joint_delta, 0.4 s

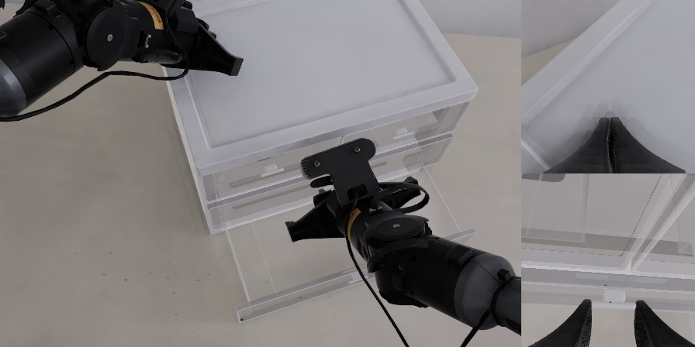R joints 53 90 -40 -76 19 86, 310 -93 107, 65 19 -73, 40 -91 13, 29. L joints -28 97 -81 -3 33 4, 437 88 243, 63 -32 -71, -45 -89 0, 0. Camera 7 -19 697, 48 4 -88, 9 -100 0

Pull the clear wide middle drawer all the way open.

R556390565766577285471 L498510484506527495500
